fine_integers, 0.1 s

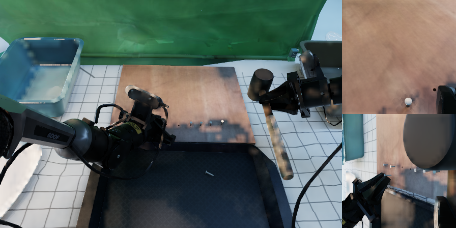R 415 -202 124, 29 79 -54, 0 -57 -82, 19. L 407 57 58, 74 -43 -52, -51 -86 -2, 6. Camera 0 47 531, 67 -3 -74, -1 -100 3
41479,-20194,12351,-21561,1749,-3229,1872,40728,5704,5821,24445,-6906,13898,614

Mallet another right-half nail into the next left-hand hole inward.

41476,-20205,12345,-21563,1748,-3229,0,42272,5019,4047,24609,-6859,13657,98
